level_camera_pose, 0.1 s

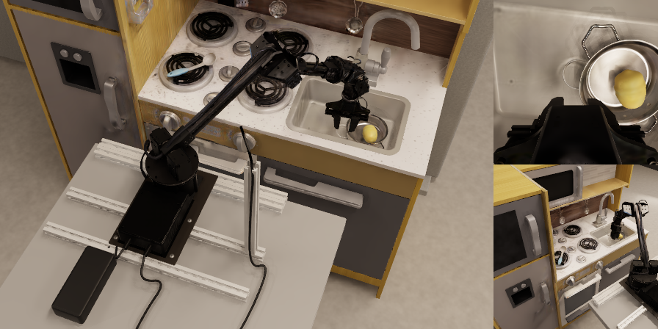R 228 1134 988, -1 100 0, 97 0 -23, 25. Camera 1186, 0 79 61, 100 0 0
R557784497499600500597500477025

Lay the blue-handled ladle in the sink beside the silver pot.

R549778501500600500597500474032
